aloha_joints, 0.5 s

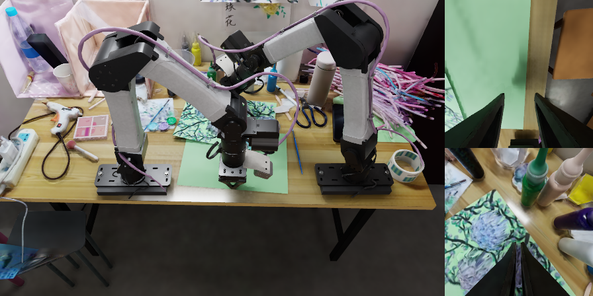R joints 48 110 66 -14 3 4, 308 39 58, 38 36 -85, 69 -72 0, 6. L joints -93 94 51 -45 -1 2, -12 28 43, 2 -3 -100, -100 9 -2, 45. Camera -501 63 784, 62 -1 -78, -1 -100 0
[-1.625, 1.649, 0.896, -0.791, -0.018, 0.029, 0.50, 0.845, 1.915, 1.145, -0.245, 0.044, 0.062, 0.07]

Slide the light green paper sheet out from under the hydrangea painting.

[-1.630, 1.657, 0.890, -0.808, -0.005, 0.041, 0.49, 0.841, 1.935, 1.140, -0.241, 0.033, 0.048, 0.06]
